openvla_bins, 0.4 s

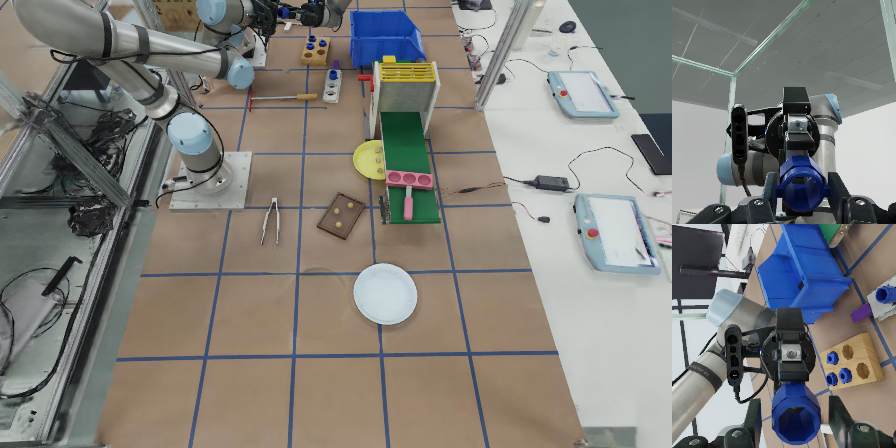R -181 -701 1163, 51 -42 75, -25 77 59, 50. L -166 -714 1186, -51 41 -76, -82 -49 29, 39. Camera 998, -1 -50 -87

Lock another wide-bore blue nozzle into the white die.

128 128 128 128 128 128 133 128 128 128 128 128 128 0
